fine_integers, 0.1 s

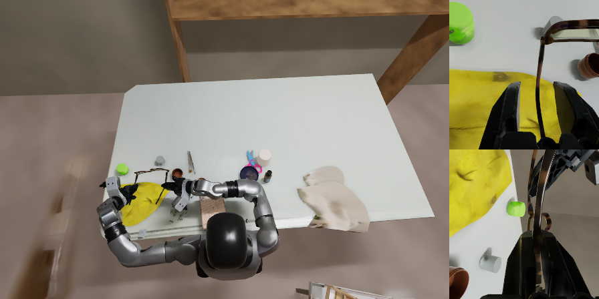R 228 247 146, 18 93 -31, 8 30 95, 5. L 245 387 106, 76 -21 -62, -1 -95 31, 28. Camera -90 7 1048, 47 0 -88, -2 -100 -1
22847,24692,14630,2637,24563,17870,530,24486,38713,10641,25856,1824,11819,2751

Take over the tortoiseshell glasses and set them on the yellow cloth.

22842,24697,14620,2621,24570,17881,0,25222,38404,10439,25777,1743,11912,2592
